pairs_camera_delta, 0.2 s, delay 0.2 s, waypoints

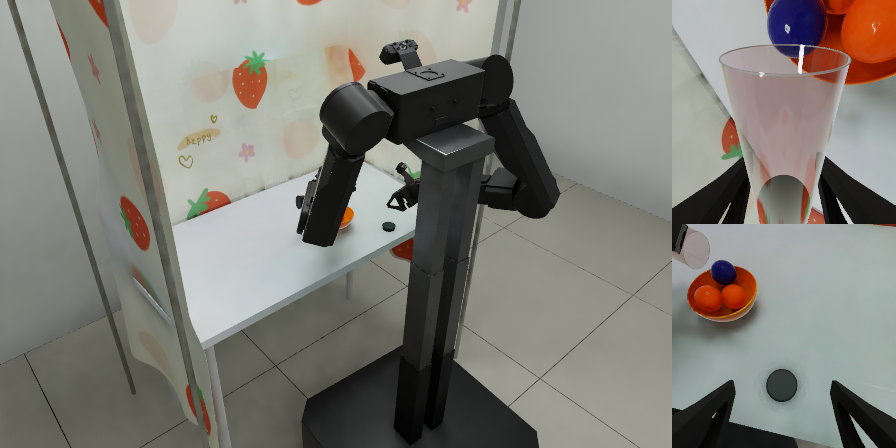R 201 -80 1856, -60 26 76, 63 -44 64, 75. L -69 -77 1845, -51 44 74, 28 90 -35, 46. Base. Camera 1104, 0 -83 -56

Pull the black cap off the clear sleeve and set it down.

R: position x=+0 y=+0 z=-1 rotation rx=-0.2 ry=-0.1 rz=+0.7 grip=+1 | L: position x=-6 y=+0 z=-7 rotation rx=+9.4 ry=+5.6 rz=-12.1 grip=-46 | base forward=+0 left=+1 turn_left=+0.0
